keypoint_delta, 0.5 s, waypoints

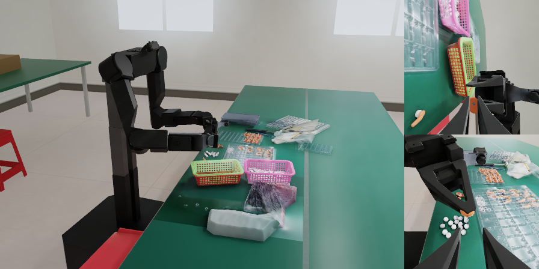R 58 694 1818, 35 33 88, 93 -3 -36, 28. L 66 682 1858, 25 21 -95, -8 -97 -24, 10. Camera 815, 0 34 94, 100 0 0

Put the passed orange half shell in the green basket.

R502501516492495503501496502 L500500500497507500496499498
